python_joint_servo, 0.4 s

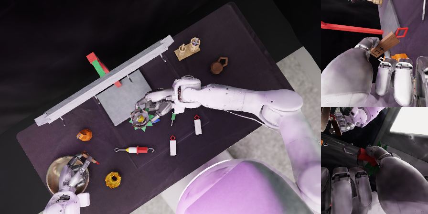R joints 56 -31 19 76 -55 10 23, 433 65 202, -38 93 -1, -91 -37 21, 15, tips -47 -82 193, -45 -105 193, -27 -77 97, -7 -80 91, 11 -88 81. L joints 38 -73 34 81 -18 20 -11, 442 327 125, 14 -96 -24, 49 28 -83, 23, tips -47 79 192, -47 112 193, -27 77 97, -6 80 92, 12 87 83. Camera 379 24 1045, 6 -5 -100, -58 -81 0
right.servo_j([0.970, -0.548, 0.325, 1.333, -0.967, 0.172, 0.402])
right.gripper.move(0.015)
right.move_thumb(-0.047, -0.082, 0.193)
right.move_index(-0.045, -0.105, 0.193)
right.move_middle(-0.027, -0.077, 0.097)
right.move_ring(-0.007, -0.080, 0.091)
right.move_little(0.011, -0.088, 0.081)
left.servo_j([0.659, -1.273, 0.598, 1.414, -0.321, 0.348, -0.187])
left.gripper.move(0.023)
left.move_thumb(-0.047, 0.079, 0.192)
left.move_index(-0.047, 0.112, 0.193)
left.move_middle(-0.027, 0.077, 0.097)
left.move_ring(-0.006, 0.080, 0.092)
left.move_little(0.012, 0.087, 0.083)

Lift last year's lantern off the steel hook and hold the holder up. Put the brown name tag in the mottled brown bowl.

right.servo_j([0.961, -0.546, 0.336, 1.333, -0.973, 0.177, 0.398])
right.gripper.move(0.000)
left.servo_j([0.693, -1.295, 0.590, 1.403, -0.451, 0.369, -0.198])
left.gripper.move(0.003)
